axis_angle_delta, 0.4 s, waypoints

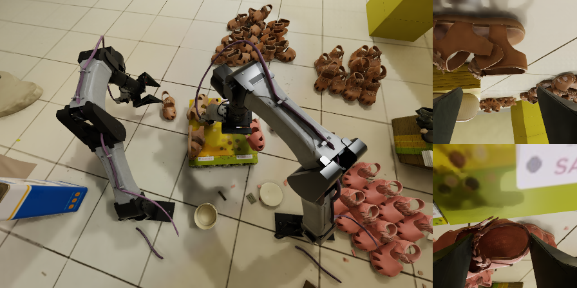R 347 -57 140, 9 -1 -100, 99 5 9, 62. L 519 355 99, 21 -36 -91, 95 30 10, 87. Camera 93 8 612, 34 7 -94, 9 -100 -4

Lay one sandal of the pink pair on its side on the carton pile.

right position: -0.2 0.1 -0.4; rotation: -0.68 0.73 0.11 0.5; gripper: 5.6
left position: 0.1 -0.4 0.2; rotation: -0.97 -0.25 -0.05 1.3; gripper: 8.7
